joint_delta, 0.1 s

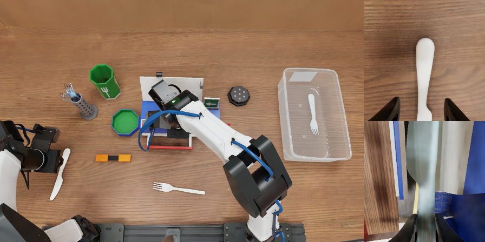R joints 38 113 84 -53 5 -52, 333 -13 66, 17 2 -99, 99 -1 17, 16. L joints 34 80 49 -49 7 40, 220 374 67, 17 -3 -98, -12 -99 1, 40. Camera 53 -32 861, 35 1 -94, -1 -100 -1

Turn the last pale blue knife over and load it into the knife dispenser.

R468554584420415488493 L500500500500500500501
